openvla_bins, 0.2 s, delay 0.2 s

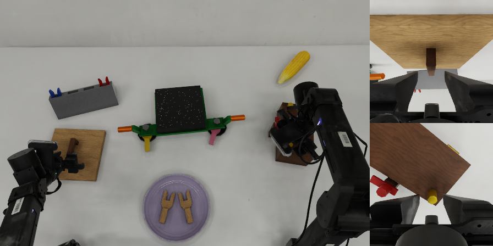R 318 67 860, -1 49 87, 42 79 -44, 39. L -371 99 887, 6 -33 94, -100 -4 5, 46. Camera 885, -2 -47 -88

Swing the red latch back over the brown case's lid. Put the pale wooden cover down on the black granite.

126 116 117 136 129 145 116 128 128 128 128 128 128 133
